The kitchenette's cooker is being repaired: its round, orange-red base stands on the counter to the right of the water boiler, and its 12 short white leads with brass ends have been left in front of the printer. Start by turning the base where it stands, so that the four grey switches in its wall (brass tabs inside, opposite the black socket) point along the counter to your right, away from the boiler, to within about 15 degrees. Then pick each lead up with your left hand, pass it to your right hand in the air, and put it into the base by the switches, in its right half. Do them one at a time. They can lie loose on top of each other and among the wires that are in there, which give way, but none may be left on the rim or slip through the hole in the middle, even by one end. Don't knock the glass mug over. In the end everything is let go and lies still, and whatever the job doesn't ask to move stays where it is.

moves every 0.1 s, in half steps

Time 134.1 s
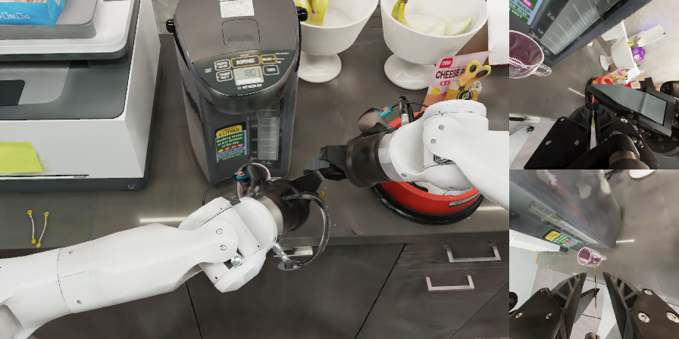C555 R526679373440573534580557518025e612609290 L529678365556549567556418513002e417649299

hold
hold
hold
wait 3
R500500498500500500489
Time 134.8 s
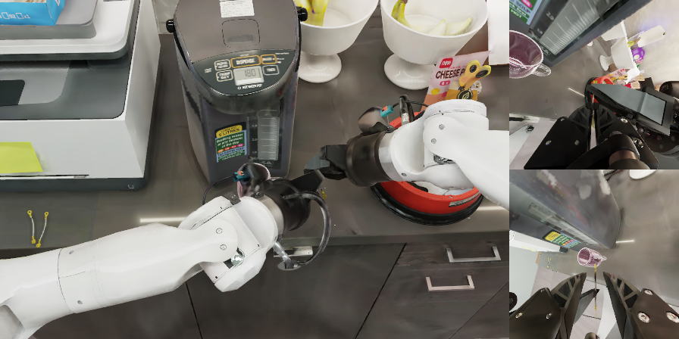C555 R526679373440573534580557518023e612609290 L529678366556549567556418513002e417649299

R502502496500500500489
R502502496500500500479
R500500498500500500484
R500500498500500500495
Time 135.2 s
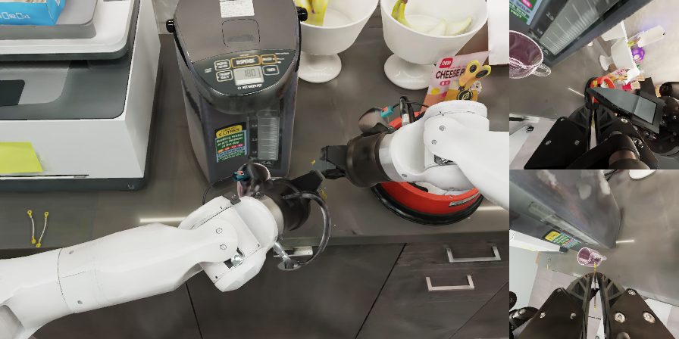C555 R526679373440573534580557519001e612609289 L529678366556549567556418513002e417649299

hold
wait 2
L498500500500500500514
L498500498500500500512
R510500507502498496500 L489492487500500500508
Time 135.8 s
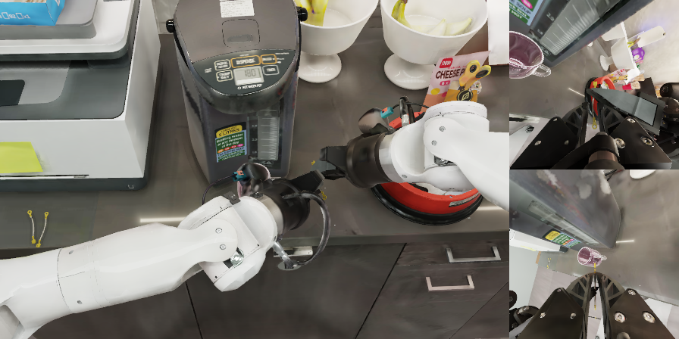C555 R526679373440573534580557519001e612609289 L529678366556549567556418513013e417649299

R519500513504496494500 L480482475
R528500524509494489500 L453486481500502506500
R534500528509492485500 L433494489497502514500
R526498524507494490500 L440498500499500512500
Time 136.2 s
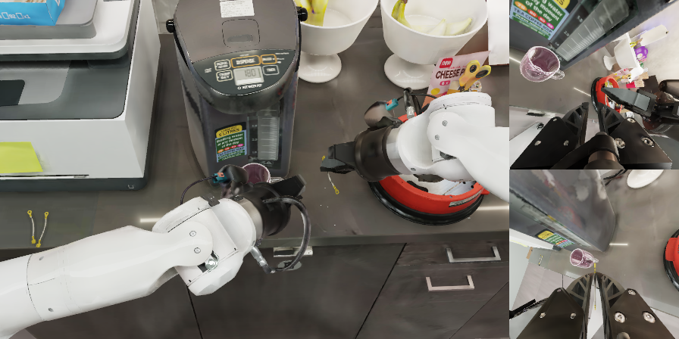C555 R531680376444575535583550525001e612608290 L521676362554552566560421513013e411646295

R528498526509494491500 L444498504501500508500
R534500526509492487500 L433506505499502508500
R536500529509492485500 L423508511497500510500
R536500529511492485500 L421508513499500512500
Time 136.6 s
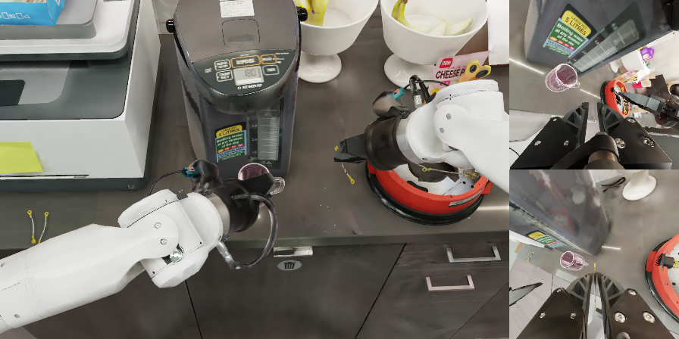C555 R537679381449578537585540533001e611608290 L509677363552556565565425513013e403643289

R536500529511490485500 L423508513499500514500
R536500529509490487500 L423510513499500514500
R536500531509492487500 L423512511497500514500
R538502529509492485500 L421516511497500514500
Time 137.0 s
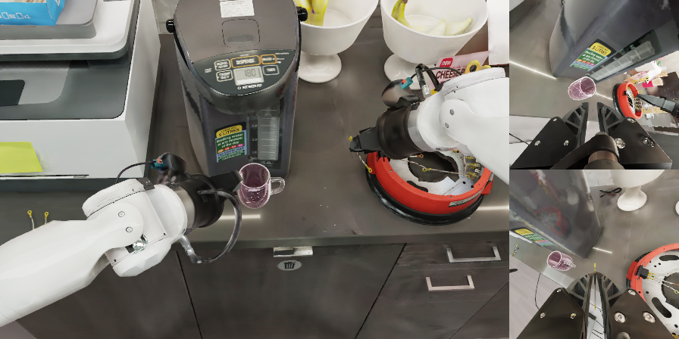C555 R545679387455580539586527543001e610607292 L492680365546562563574433512013e397640281

R536502529509492485500 L421516511497500514500
R536502529509492487500 L421516507499500514500
R536502529509492487500 L421516505499500516500
R536502527509492485500 L424518503497500516500
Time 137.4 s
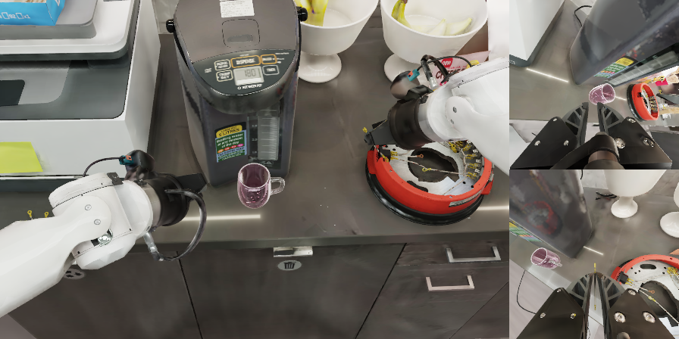C555 R552679392461582542585514551001e608607293 L478683365540568561581442511013e393638274

R536502529511490485500 L424520503497500516500
R538500531511490485500 L422522499499502516500
R540500531509492485500 L424522497497502516500
R540504529509492487500 L424522497497500516500
